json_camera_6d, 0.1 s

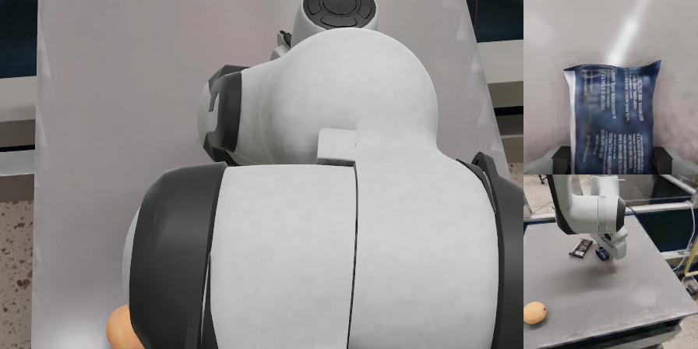R 74 -43 999, 0 41 91, 51 78 -36, 52. Camera 908, 0 -41 -91
{"arm": {"position": [0.074, -0.043, 0.999], "rotation": [0.860, -0.466, 0.208, 0.510, 0.783, -0.357], "gripper": 0.052}}

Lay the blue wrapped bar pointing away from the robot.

{"arm": {"position": [0.073, -0.048, 0.982], "rotation": [0.834, -0.504, 0.227, 0.552, 0.759, -0.345], "gripper": 0.048}}
